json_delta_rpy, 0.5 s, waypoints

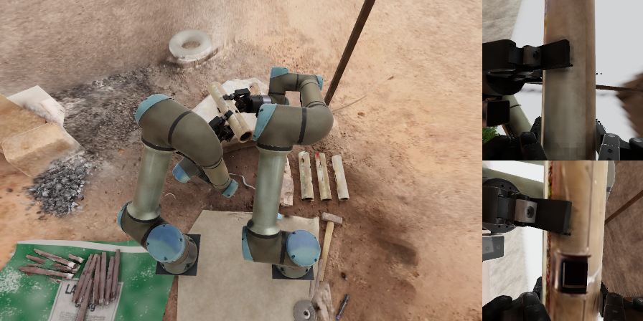R 500 64 552, -41 81 42, 21 -36 91, 55. L 438 18 554, 56 -65 51, -23 48 85, 57. Camera -175 -24 1287, 50 1 -87, 3 -100 1

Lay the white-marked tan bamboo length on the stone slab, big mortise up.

{"right": {"position": {"x": -0.3, "y": 0.2, "z": -0.7}, "rotation": {"roll": 0.3, "pitch": 0.3, "yaw": 0.4}, "grip": 0.18}, "left": {"position": {"x": 0.6, "y": 0.1, "z": -0.7}, "rotation": {"roll": 0.0, "pitch": 0.1, "yaw": 0.0}, "grip": 1.00}}
